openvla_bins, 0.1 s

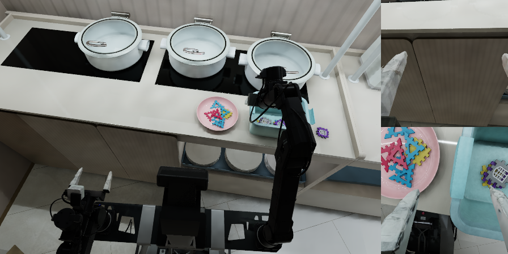R 261 -95 903, -9 2 100, 99 10 8, 75. L -345 166 810, 8 -82 57, 99 11 2, 99. Camera 894, 1 -52 -85

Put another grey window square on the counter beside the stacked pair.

144 133 132 124 132 130 239 128 128 128 128 128 128 255
